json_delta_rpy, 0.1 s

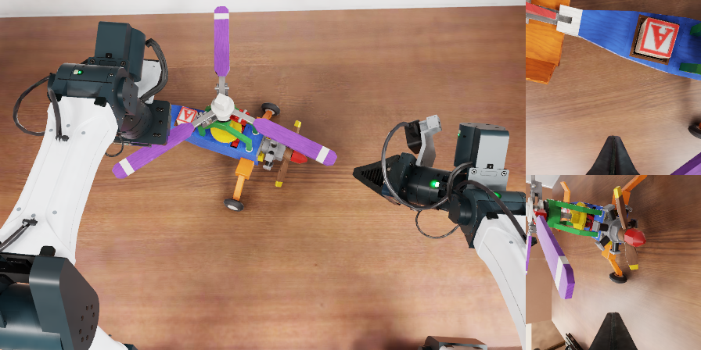R 301 -140 173, 42 76 -49, 0 -54 -84, 0. L 382 202 179, 25 -2 -97, -12 -99 -1, 0. Camera 24 20 904, 36 0 -93, -3 -100 -1

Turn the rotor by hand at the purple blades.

{"left": {"position": {"x": -9.7, "y": -6.3, "z": -0.3}, "rotation": {"roll": 0.2, "pitch": -0.1, "yaw": -1.2}}}
